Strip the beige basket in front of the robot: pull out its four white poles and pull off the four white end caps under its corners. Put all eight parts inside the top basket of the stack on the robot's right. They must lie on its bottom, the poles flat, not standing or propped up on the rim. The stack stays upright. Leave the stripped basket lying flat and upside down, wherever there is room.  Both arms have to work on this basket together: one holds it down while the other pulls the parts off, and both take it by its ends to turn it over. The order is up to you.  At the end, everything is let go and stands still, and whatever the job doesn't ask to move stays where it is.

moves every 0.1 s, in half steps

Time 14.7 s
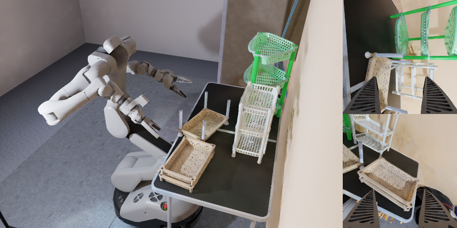C535 R485755574574562474498464407119e357723561 L530760699589534469532406488119e369730740

L502512482498506501500e510512511
L506544436495520504500e541544536
L513576391494536506500e583580565
L528590379496546508500e621596581
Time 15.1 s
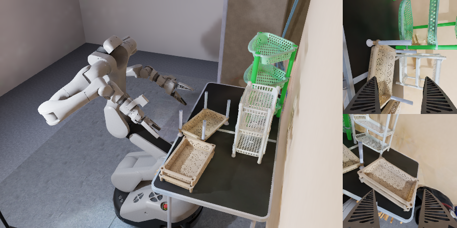C535 R485755574574562474498464407119e357723561 L531768689583535458533407487119e376738747

L544582399502546506500e645592581
L552558432507536502500e639568566
L543530465508522497500e597538544
L522510485504510499500e547516519
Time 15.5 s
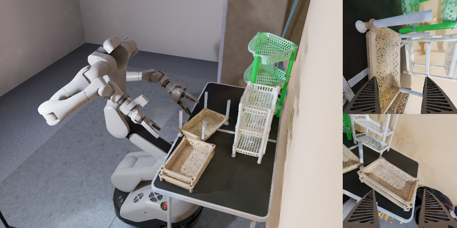C535 R485755574574562474498464407119e357723561 L539782674570540440532408476119e400751760

L506500494
hold
hold
hold
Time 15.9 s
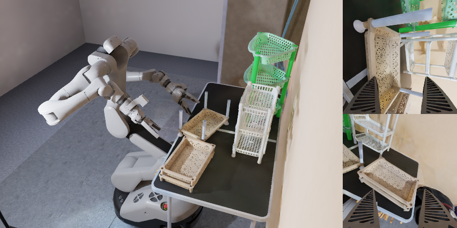C535 R485755574574562474498464407119e357723561 L539782674569540440532408476119e402752760

L499508498500502500460
L500520500500500500460
L500526500500500500460
L500528500500500500460
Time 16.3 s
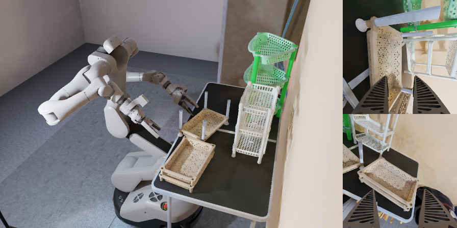C535 R485755574574562474498464407119e357723561 L539785674569539439532408477055e402752760

L500528500502500499460
L498528501502500499460
L498528501500500500472
L498530501500500500491
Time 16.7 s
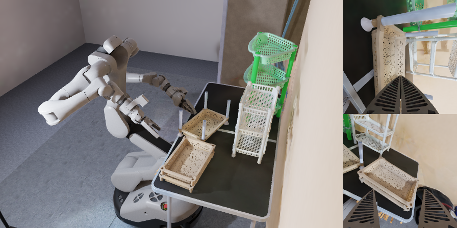C535 R485755574574562474498464407119e357723561 L539790674569539439532408477000e402752760

L498530501
L500530500
L499530498
L499526498
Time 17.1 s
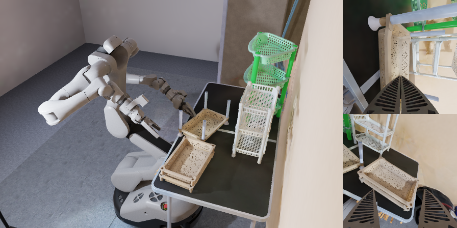C535 R485755574574562474498464407119e357723561 L539796674569539439532408477000e402753759

L499520498
L500516500
L498514501
L498514501
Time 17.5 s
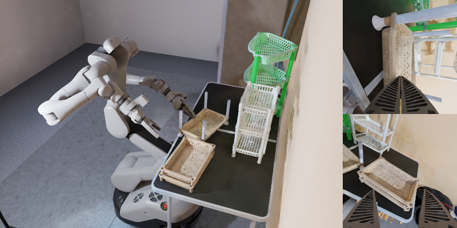C535 R485755574574562474498464407119e357723561 L539798674569539439532408477000e402753759

L497510499
L497510499
L496512501
L496514501
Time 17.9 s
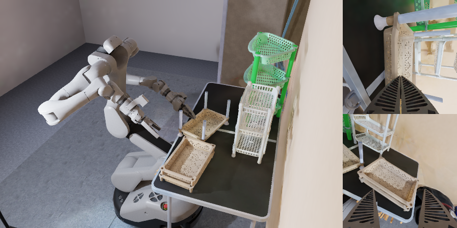C535 R485755574574562474498464407119e357723561 L539799674569539439532408477000e402753759

L496512501
L496512501
L496512501
L496510501
L496510501
L494512502
L494510502
L496510501
L496510501
L496510501
L496510501
L496510501
L496510501
L496510501
R503502501e500502500 L496510501
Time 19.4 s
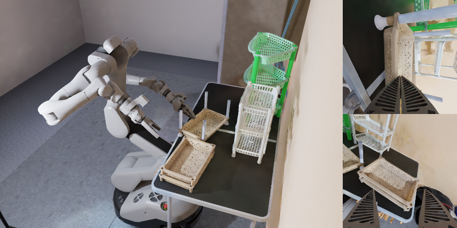C535 R485756574574563474498464407119e357723561 L539800674569538439531408478000e402753759

R511506507504500499500e501504502 L496510501
R524510515509500495500e501510504 L496510501
R536514523514498491500e501516508 L496510501
R544518533516496490500e502520510 L496510501
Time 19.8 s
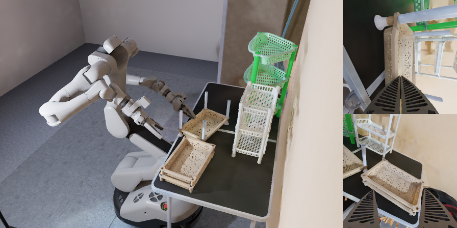C535 R489758577576562478498469405119e357725562 L539800674569538439531408478000e402753759

R550520539519496489500e505522509 L496510501
R557518545520494486500e507524508 L496510501
R560520555520492486500e506524511 L496510501
R559520564520490484500e508526510 L496510501
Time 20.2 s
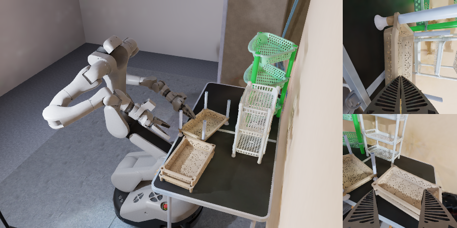C535 R500765588581557492502484401119e358730565 L539800674569538439531408478000e402753759

R558516571517488483500e505524513 L496510501
R551516581517484483500e503524514 L496510501
R545512588515482482500e503522514 L496510501
R535508596513480483500e501520515 L496510501
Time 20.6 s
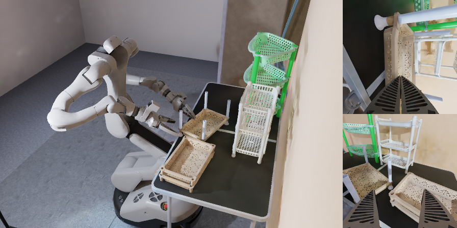C535 R509770606587548508512495401119e357735568 L539800674569538439531408478000e402753759

R524506602513476483500e500518513 L496510501
R515502605511476483500e498516513 L496510501
R502504604508476486500e500514511 L496510501
R496496599506476487500e501512508 L496510501
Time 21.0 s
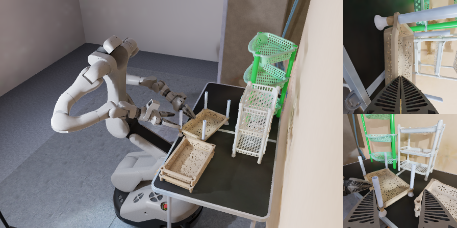C535 R510772628588539527529499404119e357738570 L539800674569538439531408478000e402753759

R490496589506478487500e498508507 L496510501
R489496574505482490500e498506507 L496510501
R488496555504486492500e499504504 L496510501
R495494532500492494500e501502502 L496510501
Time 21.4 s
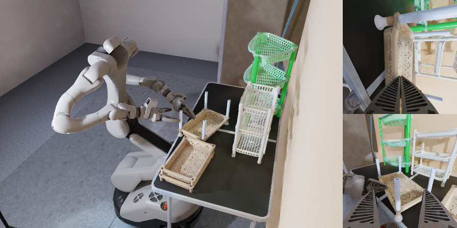C535 R507771642587533538540500408119e356739572 L539800674569538439531408478000e402753759

R498496511e500500500 L496510501
R501496502 L496510501
L496510501
L496510501
L496510501
L496510501
L496510501
L496510501
L496510501
L496510501
L496510501
L496510501
L496510501
L496510501
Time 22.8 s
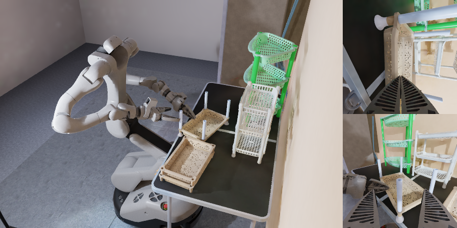C535 R507771643587532539541499409119e356739572 L539800674569538439531408478000e402753759

R510504505500500500460 L496510501
R522508509500500500460 L496510501
R530512506500500500468 L496510501
R531510504500502500494 L496510501
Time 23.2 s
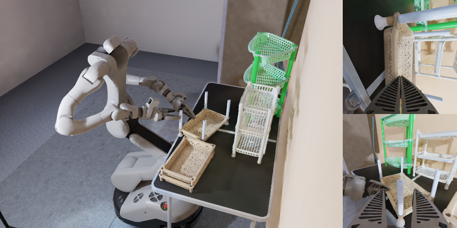C535 R510772645587531539541500409072e359743573 L539800674569538439531408478000e402753759

R530512506 L496510501
R530512506 L496510501
R532512505 L496510501
R527510505 L496510501
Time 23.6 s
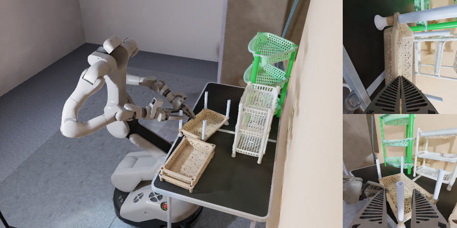C535 R515774647587531539541500409068e364749576 L539800674569538439531408478000e402753759

R520506501 L496510501
R511506502 L496510501
R504508501498500501460 L496510501
R502508499499500503460 L496510501
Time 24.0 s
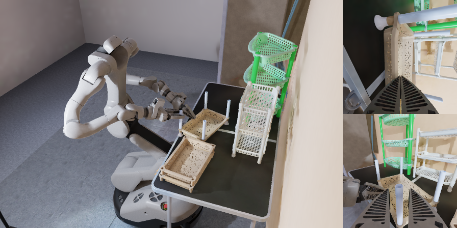C535 R518774648587531539541499409037e367751577 L539800674569538439531408478000e402753759

R500508500499500503460 L496510501
R498506501501500502477 L496510501
R498504501501500502484 L496510501
R498504501501500502485 L496510501
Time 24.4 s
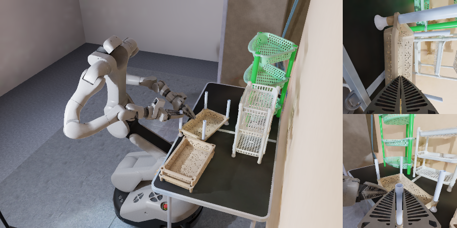C535 R518774648587531539541499409016e367751577 L539800674569538439531408478000e402753759

R498504501501500502485 L496510501
R498504501500500500485 L496510501
R502504512 L500510513
R506504523 L504510524
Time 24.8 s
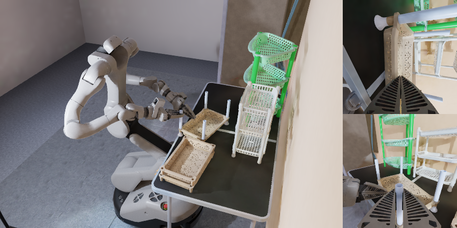C535 R518774649587531538541499409016e368752578 L539800675569538439531408477000e403753760

R510502528 L507510531
R510502528 L507510531
R510502528 L507508531
R510502526 L507508531
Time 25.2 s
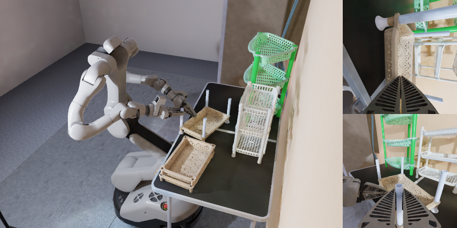C535 R520774655587531539541500409016e371757582 L541800681569538439531408477000e404751762

R511502524 L507508530
R510502522 L507508525
R509502514 L505508519
R509502512 L504508518
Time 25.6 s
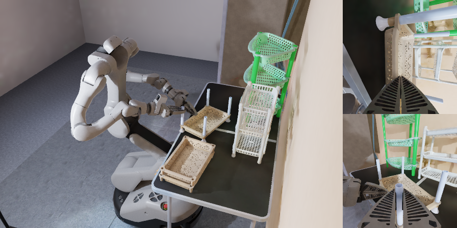C535 R521774659587531539541500409016e374759585 L543800685569538439531408477000e405751764

R507504512 L502508518
R507502514 L503508520
R507502512 L502508518
R506502511 L504508516
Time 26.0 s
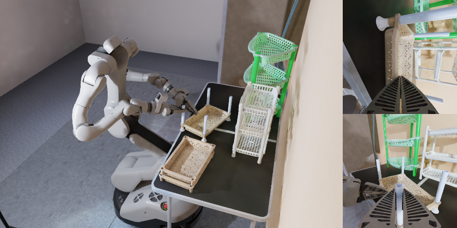C535 R522774662587531539541500409016e376761587 L543800688569538439531408477000e406750766

R506502511 L504508516
R505504509 L504508516
R505502509 L501508515
R505502507 L500508513
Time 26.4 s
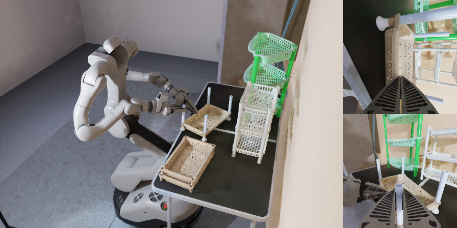C535 R523774664587531539541500409016e377762589 L544800690569538439531408477000e406750767

R505502507 L502508512
R504504505 L502508510
R504504505 L500508511
R503502503 L500508511
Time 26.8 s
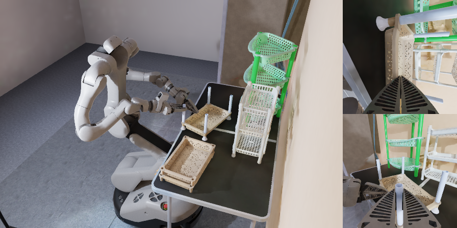C535 R524774666587531539541500409016e378763590 L545800691569538439531408477000e407749767

R503502503 L500508511
R503504503 L500508511
R504504505 L502508510
R503502503 L501508508
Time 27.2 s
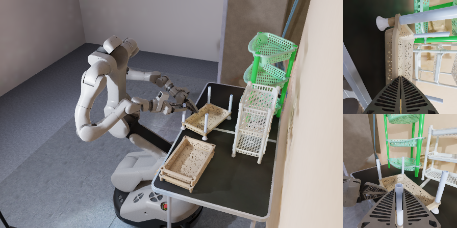C535 R524774667587531539541500409016e379763591 L545800692569538439531408477000e407749768

L498510507
L498512505
L496514506
L496516506
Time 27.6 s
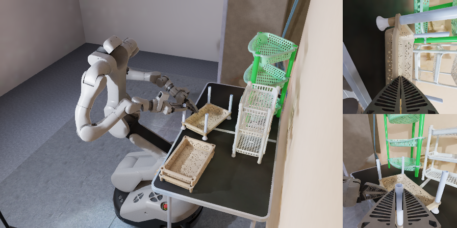C535 R524774667587531539541500409016e379764591 L545800693569538439530407478000e407749768

L496518508
L496518508
L496516506
L496516506
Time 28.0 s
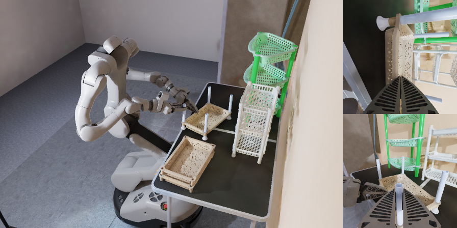C535 R524774667587531539541500409016e379764591 L545800693569537438530407478000e407749768

L496516506
L496516506
L496516506
L496516506
L496516506
L496516506
L496516506
L496516506
L496516506
L496516506
L496516506
R500490500 L496516506
R499478498 L496516506
R500468500 L496516506
R503458501 L496516506
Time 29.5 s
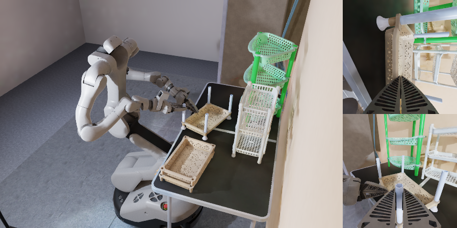C535 R523774667586534538541499409016e380764592 L545800693569537438530407478000e407749768

R505448502 L496516506
R505442502 L495518508
R505440502504500494490 L495522508505502502500
R506450504504500494490 L495522510506500504500
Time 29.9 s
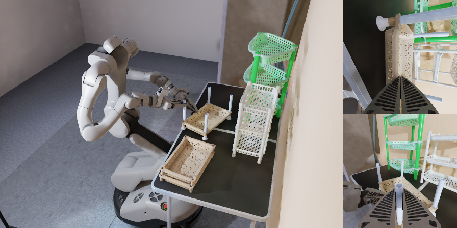C535 R524766666587532538541499409016e383765593 L545800692569537438530407478000e407749768

R499482504 L496516508
R499488504 L498516507
R499490504 L498516507
R499490503 L496516508
R499490503 L496516508
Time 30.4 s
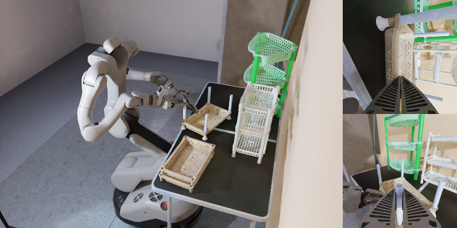C535 R524766667587532538541499409016e384766593 L545800692569538438530407477000e407749768

R501492502 L498516507
R501494502 L498516507
R501496502 L496516508
L496516508
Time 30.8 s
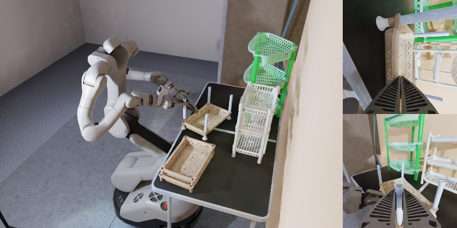C535 R524765667587532538541499409016e384766593 L545800692569538438530407477000e407749768

L498516507
L498516507
L496516508
L496516508
Re502500499 L498516507
R501498502504500501490e503500497 L498516507
R501496504510498503490e504498494 L496516508
R504494501512500504490e503498490 L496516508
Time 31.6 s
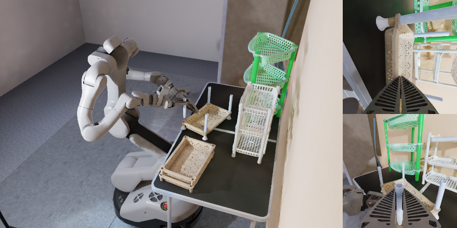C535 R524764668586531540541504409016e384765593 L545800692569538438530407477000e407749768

R505492502518502504490e504496488 L496516508
R509488497523504504490e503494484 L496516508
R513486489526504508490e504494482 L498516507
R517484481529506509490e506494481 L498516507
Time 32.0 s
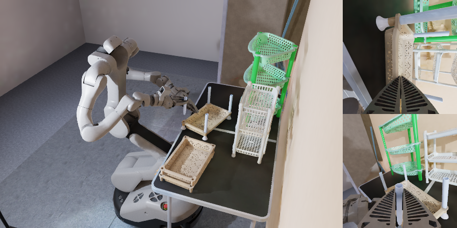C535 R526761667585527544539521411016e384764589 L545800692569538438530407477000e407749768

R524482472531510510490e504492477 L496516508
R528482460536514510490e504490475 L496516508
R534480443538516512490e503488473 L496516508
R540486428540520515490e502488471 L496516508
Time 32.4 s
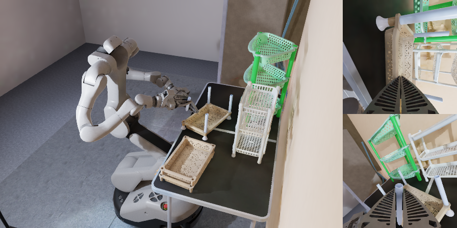C535 R531757659587523543529547417016e385762585 L545800692569538438530407477000e407749768

R543492414541524519490e505486473 L498516507
R546494398543528518490e504486471 L498516507
R549500382544532520490e502484470 L496516508
R546514370542534523490e502484471 L496516508
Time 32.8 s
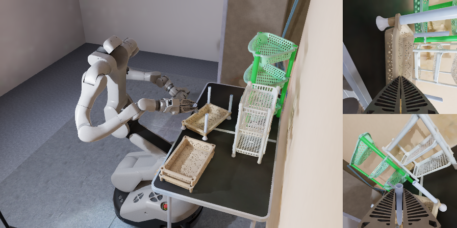C535 R540756639591524533505574433016e386759579 L545800692569538438530407477000e407749768

R543522361542536523490e504482471 L496516508
R536530355543538525490e502482471 L496516508
R530538349541540525490e504482471 L498516507
R520544350539540526490e505480473 L498516507
